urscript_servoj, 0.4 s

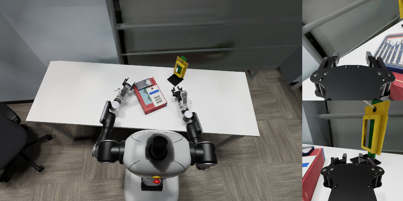R joints 0 12 -12 -89 13 -3 4, 561 -164 105, 96 27 -4, 27 -96 -2, 28. L joints -9 24 13 -84 1 -3 -14, 600 197 121, 92 -39 -7, -38 -83 -41, 53. Camera -146 41 1258, 46 -1 -89, 3 -100 2
servoj([0.0039, 0.2168, -0.2162, -1.5609, 0.2339, -0.0477, 0.0689]) # right
rq_move(146) # right
servoj([-0.1568, 0.4217, 0.2271, -1.4704, 0.0088, -0.0591, -0.2440]) # left
rq_move(50) # left

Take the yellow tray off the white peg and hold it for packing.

servoj([0.0987, 0.2760, -0.1782, -1.4601, 0.3079, -0.0583, 0.2050]) # right
rq_move(145) # right
servoj([-0.2280, 0.5956, 0.4495, -1.4638, 0.6851, -0.1236, 0.0083]) # left
rq_move(54) # left
